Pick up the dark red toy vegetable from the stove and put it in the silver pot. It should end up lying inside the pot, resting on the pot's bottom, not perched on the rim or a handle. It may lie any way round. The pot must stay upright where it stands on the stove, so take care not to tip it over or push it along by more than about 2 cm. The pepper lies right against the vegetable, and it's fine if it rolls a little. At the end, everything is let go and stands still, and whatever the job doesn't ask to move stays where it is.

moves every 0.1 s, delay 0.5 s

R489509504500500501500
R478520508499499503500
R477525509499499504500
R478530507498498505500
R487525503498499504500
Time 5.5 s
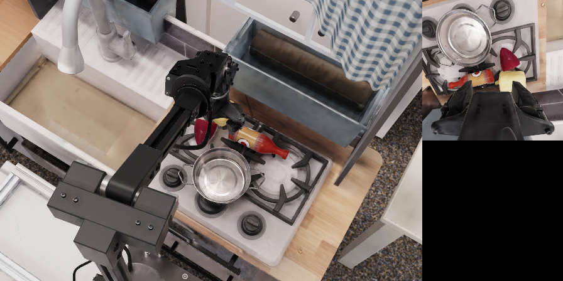C568 R503691336507600500571495430056

R492519500497499504500
R495511500498499503500
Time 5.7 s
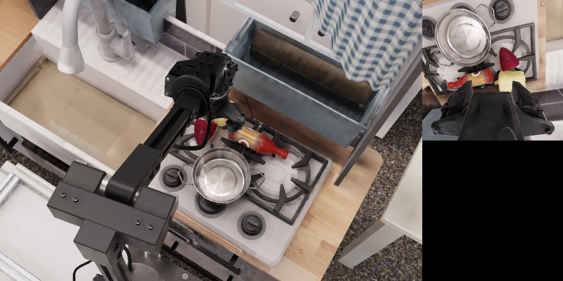C568 R501692338506600502571497430056

R497506500
R498504500
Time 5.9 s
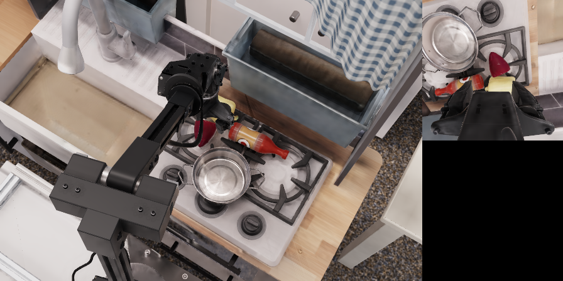C568 R497698340503600503572500430056

R498504500
R497504500
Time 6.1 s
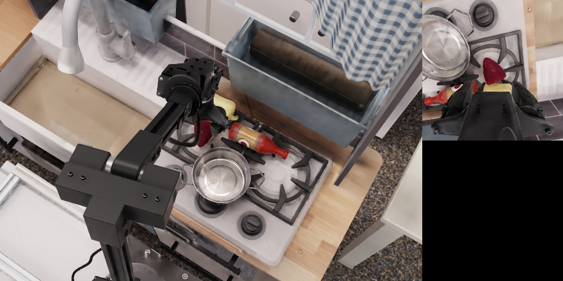C568 R496701340500600502571501430056

R497504500
R498503500
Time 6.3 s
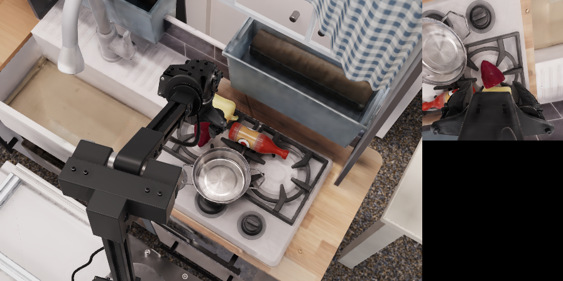C568 R496702340500600502571501429056

R498501500
hold
hold
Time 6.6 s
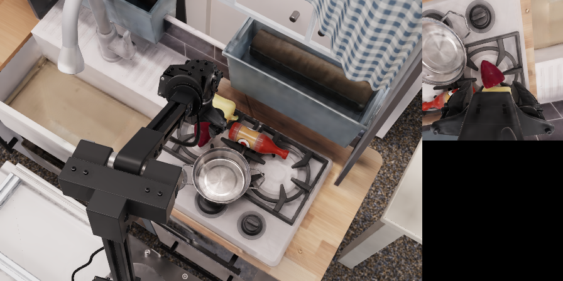C568 R496702340500600502571501429056

R498507501
R497514502
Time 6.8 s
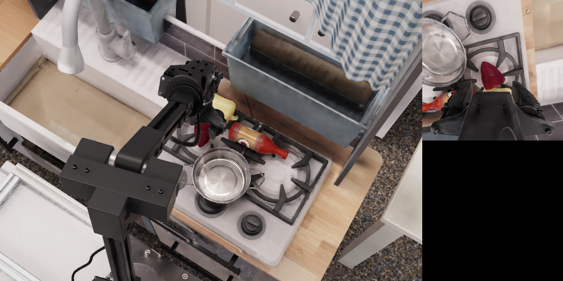C568 R496703340499600501571501429056

R497518500
R497519498499500500500
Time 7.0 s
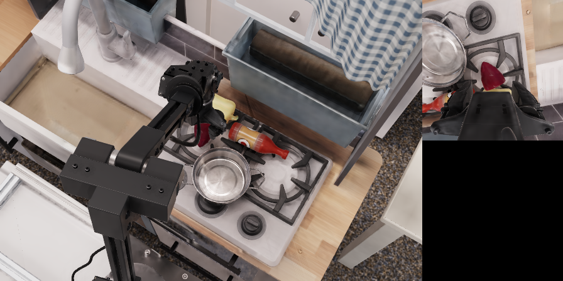C568 R495703340499600501571501429056

R498515499
R499511499
R499506499
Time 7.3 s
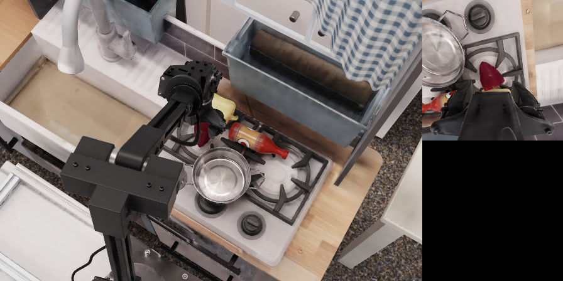C568 R495704340499600501571501430056

R500503499
R500502499500500499494
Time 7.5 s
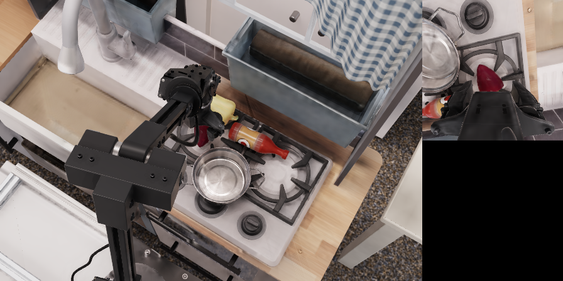C568 R495708341499600501572501430056

R500501499500500499494
R500501499499500500488
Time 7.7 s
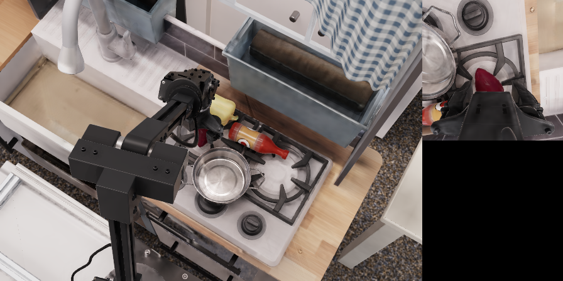C568 R494711341499600501572501430056

R500501499499500500488
R500500499500501500488
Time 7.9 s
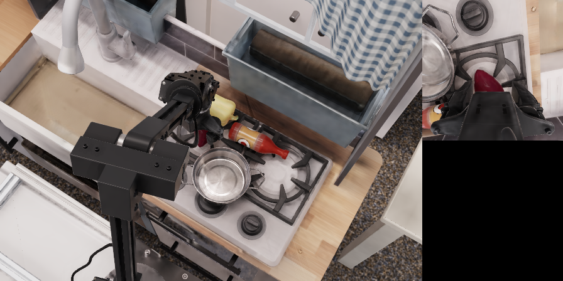C568 R494711341499600501572501430056

R499500500500500500488
R499500500500500500488
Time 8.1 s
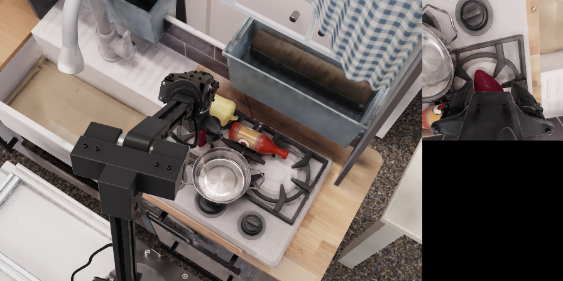C568 R494712341500600501572501431052

R499500500500500500488
R499500500500500500488
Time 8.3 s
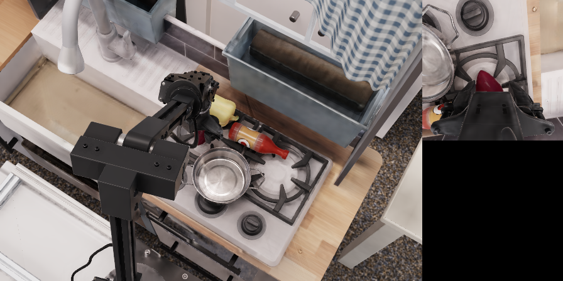C568 R495712340500600501572501431044

R499500500500500500494
R499500500500500500494
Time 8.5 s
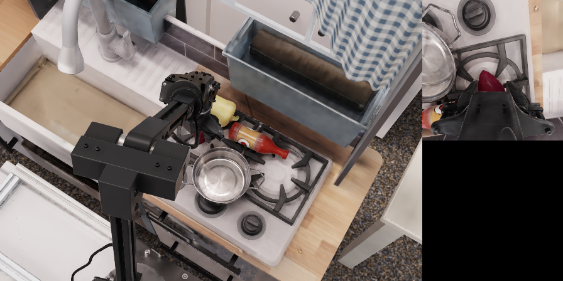C568 R495712340500600501572501431040

R499494500500500500494
R499487499500500500504
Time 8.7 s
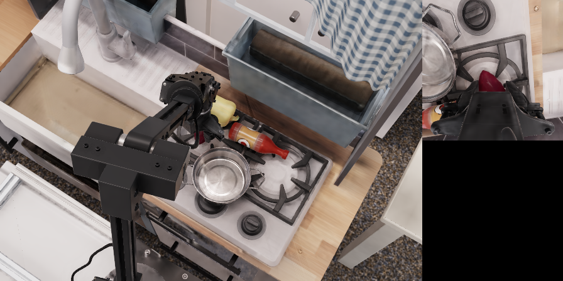C568 R495712340500600501572500431038

R499475500
R499466500
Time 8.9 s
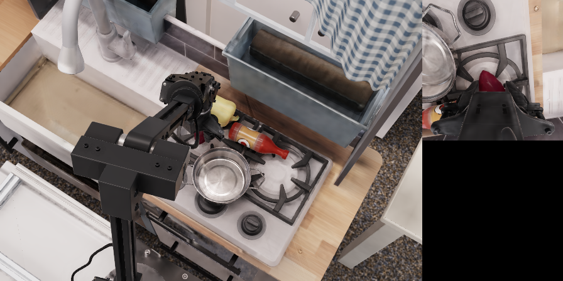C568 R495712340500600501572500431038

R502465497
R506467495501500499504
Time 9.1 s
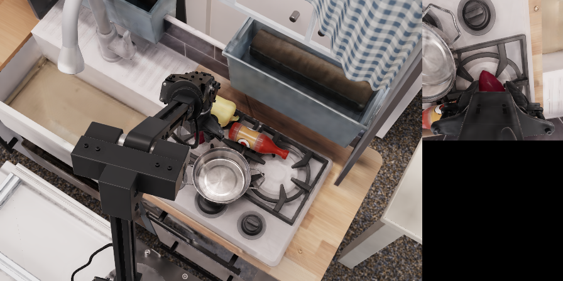C568 R495712340500600501572500431038

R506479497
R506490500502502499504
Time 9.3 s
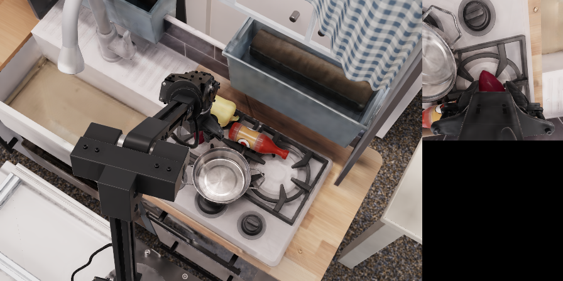C568 R494710340500600500572500431038

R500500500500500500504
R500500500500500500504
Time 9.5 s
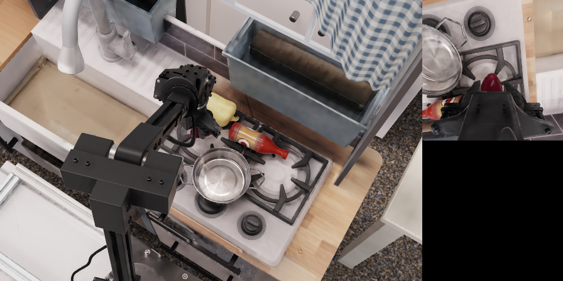C568 R493704339499600498573500432032

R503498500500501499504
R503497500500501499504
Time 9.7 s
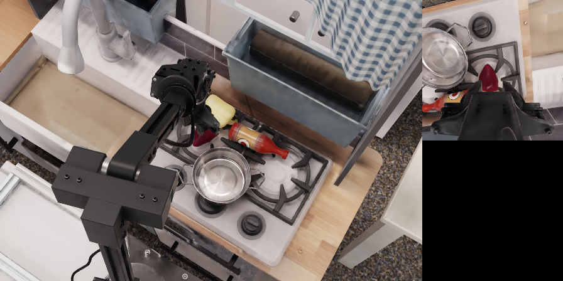C568 R493698338499600499573500432027

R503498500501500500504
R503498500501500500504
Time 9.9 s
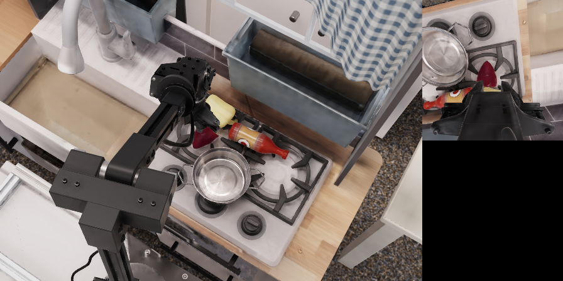C568 R493698338499600499573500432024

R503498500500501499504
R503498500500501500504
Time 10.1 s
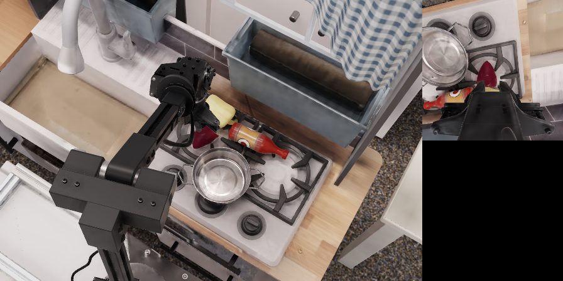C568 R493698338499600499573500432020

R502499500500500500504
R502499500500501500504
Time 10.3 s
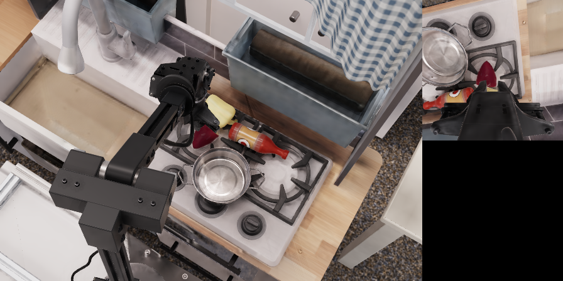C568 R493698338499600499573500432014

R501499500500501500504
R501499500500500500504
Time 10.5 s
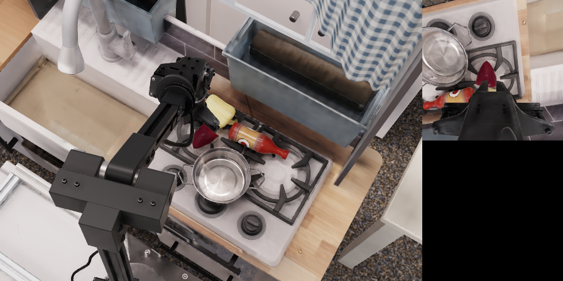C568 R493698338499600499573500432011

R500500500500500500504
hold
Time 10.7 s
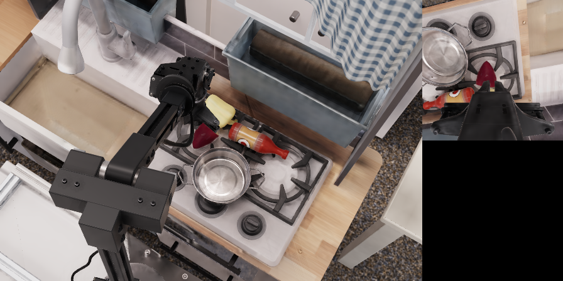C568 R493698338499600499573500432006

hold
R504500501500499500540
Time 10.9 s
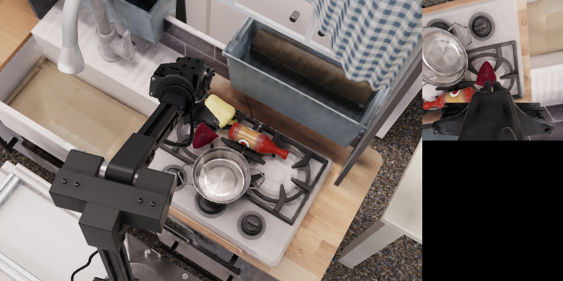C568 R493698338499600499573500432001

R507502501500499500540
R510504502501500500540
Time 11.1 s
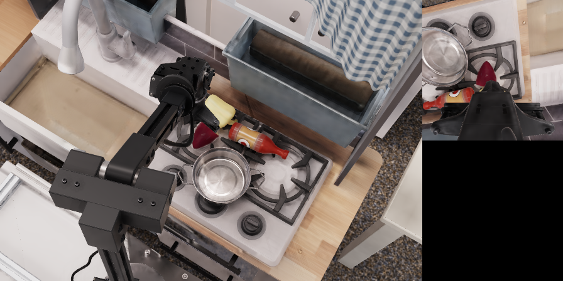C568 R493698338499600499573500432000

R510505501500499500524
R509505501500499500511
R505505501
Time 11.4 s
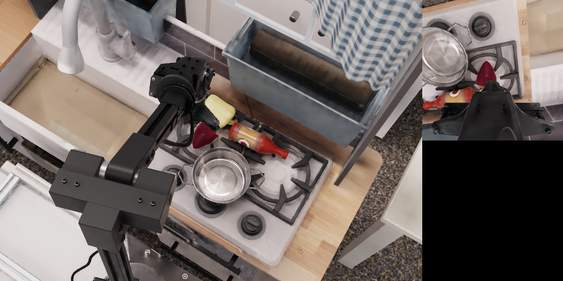C568 R493698338499600500573500432013

R505505501
R507506502
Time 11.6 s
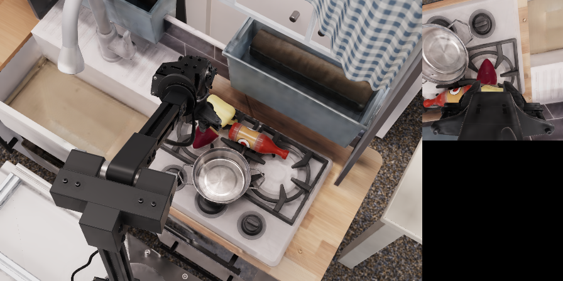C568 R494698339499600500573501432039

R506506502
R504506502501499500500
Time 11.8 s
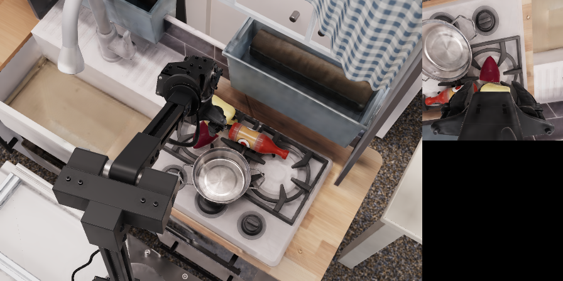C568 R496698339499600500574500433054

R503506502
R502505501
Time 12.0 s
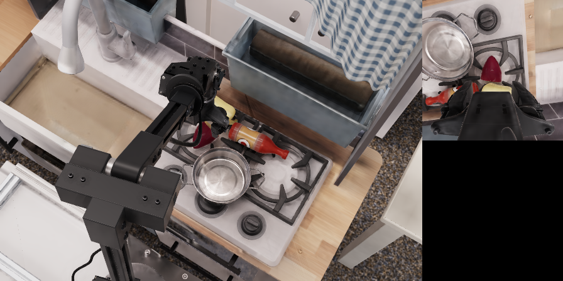C568 R496699338499600499574500433056

R502503500
R501502501
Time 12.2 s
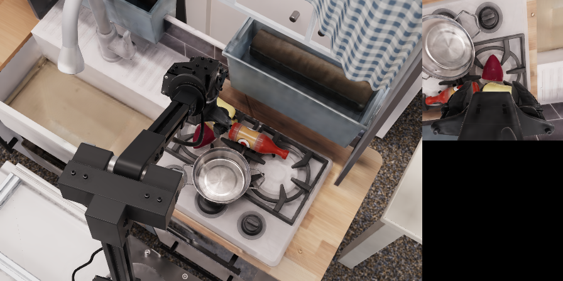C568 R498700339499600499574500433056

R501503500
R501503500
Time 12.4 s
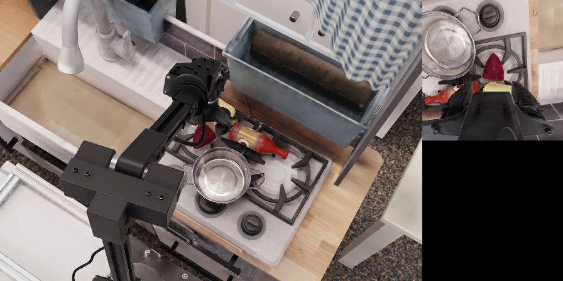C568 R498700339499600500575500434056

R501502501
R501502500
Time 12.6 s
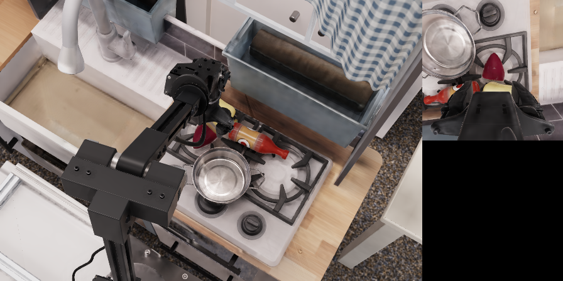C568 R498701339499600500575500434056

hold
hold
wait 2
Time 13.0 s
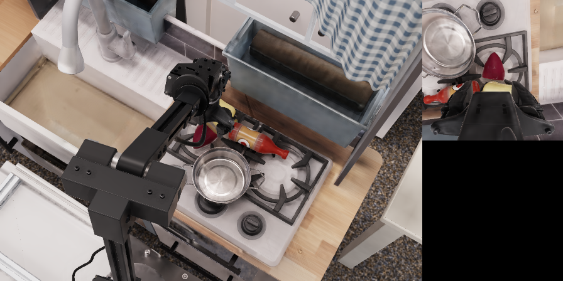C568 R498701339500600500575500434056

R498508500
R495517500
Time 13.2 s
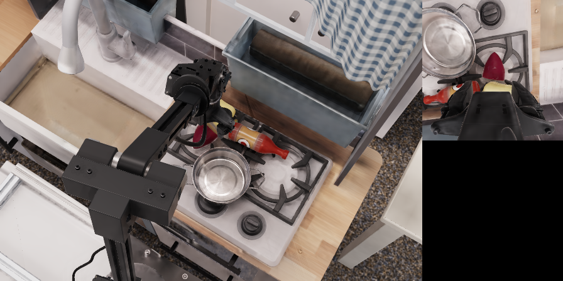C568 R498701339500600500575500434056

R495521498
R494522497
R496517497
R496512498
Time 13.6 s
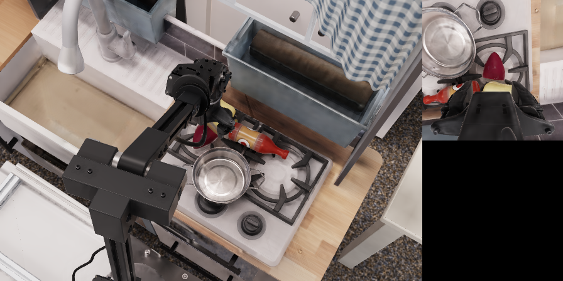C568 R499702340500600502575501434056

R496507499
R497504499
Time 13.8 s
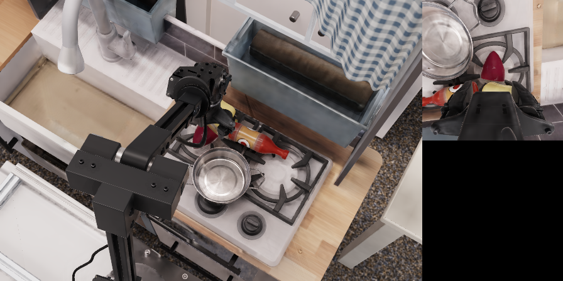C568 R499706340500600502575501434056

R497502499499499500494
R496502500499499500494
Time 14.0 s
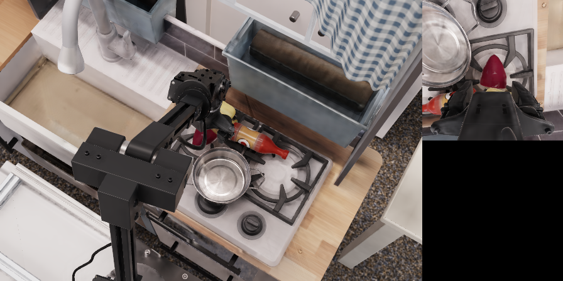C568 R499709340500600502575501434056

R497501499499500500488
R497500499499500500488
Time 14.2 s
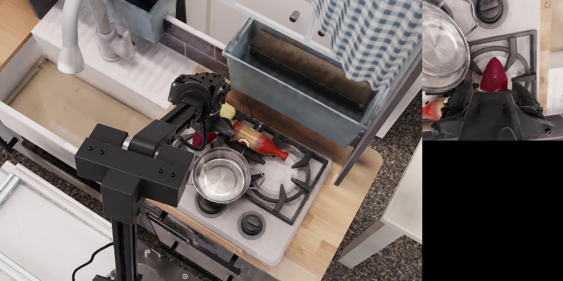C568 R499711339500600501575501433056

R497500500500499500488
R497500500500499500488
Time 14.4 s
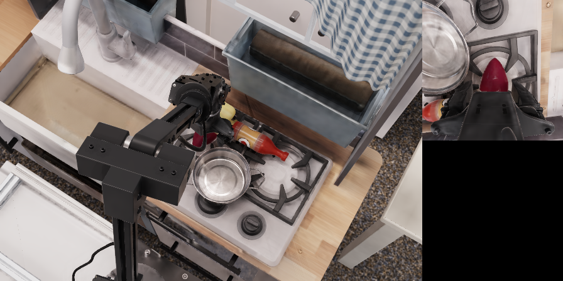C568 R499711339500600501575501433054

R498500500500500500488
R498500500500500500488
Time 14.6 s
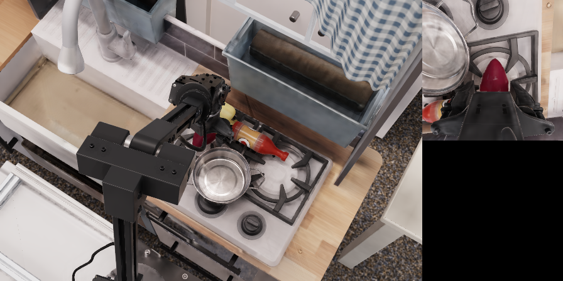C568 R499711339500600501575501433046

R498500500500500500488
R499500499500500500494
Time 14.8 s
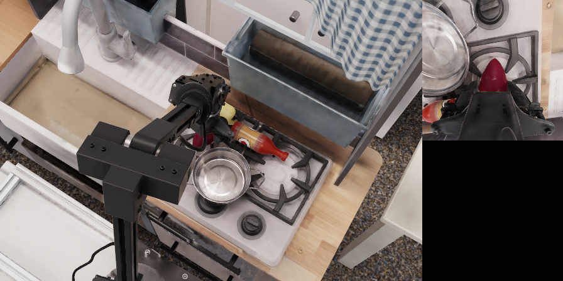C568 R498711339500600501575501434040

R499500500500499500494
R499493500500500500494
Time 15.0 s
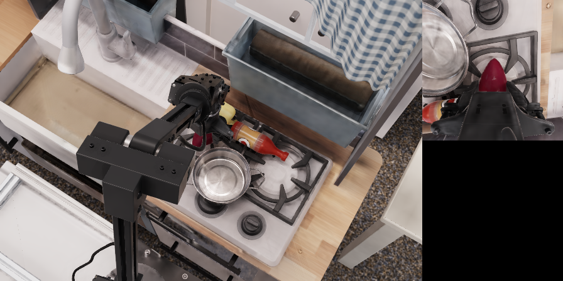C568 R498711339500600501575501434037

R499486499500500500504
R499477499
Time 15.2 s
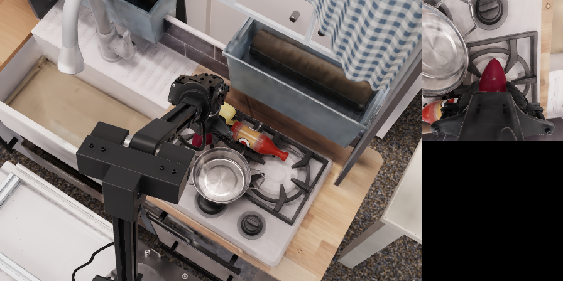C568 R498711339500600501575501434036

R500468499
R502467497
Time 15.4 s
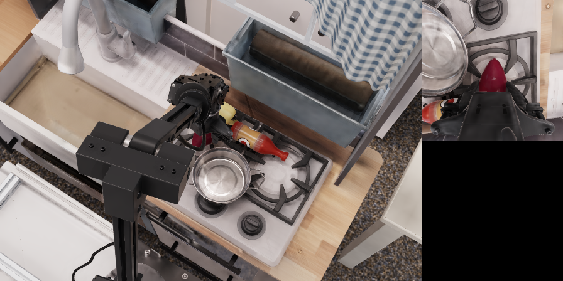C568 R498711339500600501575501434036

R503468495
R503479497
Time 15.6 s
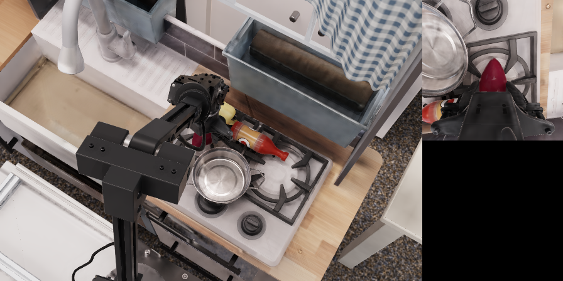C568 R498711339500600501575501434036

R504490500
R503496500
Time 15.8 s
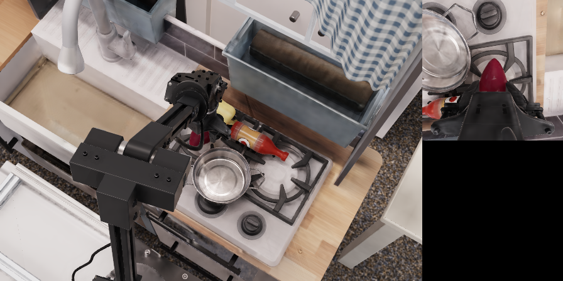C568 R497705338499600499576500434036

R503497500
R503497500
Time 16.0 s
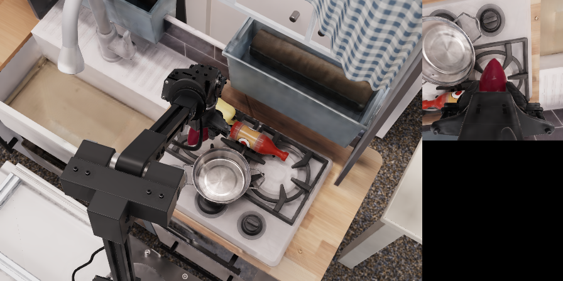C568 R496700337498600499576501435036

R503497500
R502498500
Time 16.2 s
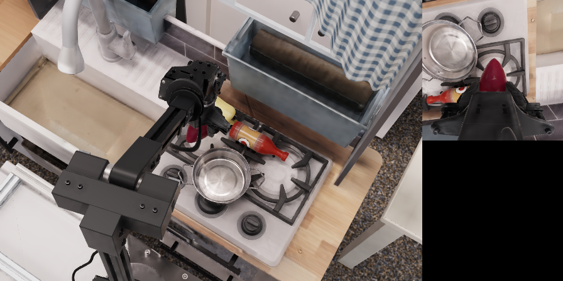C568 R496698337499600500576501435036

R502498501
R502499500
hold
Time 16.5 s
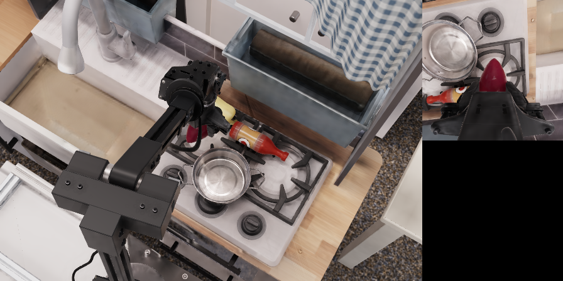C568 R496698337499600500576501435036

hold
hold
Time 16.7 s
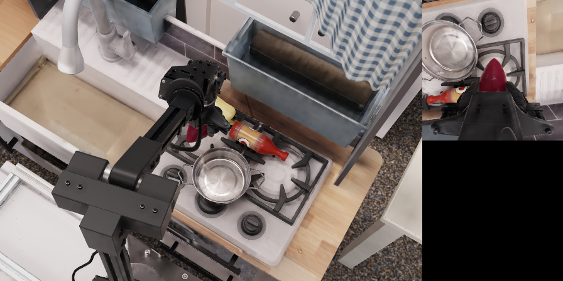C568 R496698337499600500576501435036

hold
hold
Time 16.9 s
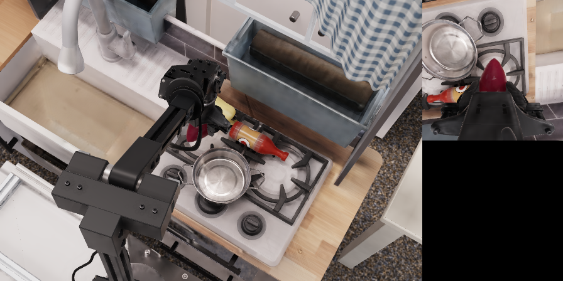C568 R496697337499600500576501435036

R506501486
R511500474
R516502463499501500500
R518503459
R516511467
R512519476
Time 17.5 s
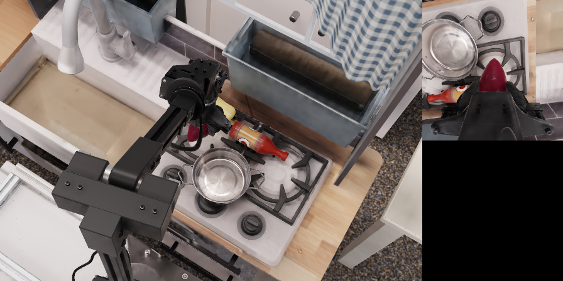C568 R497697336499600501575501434036

R506523488
R502524495
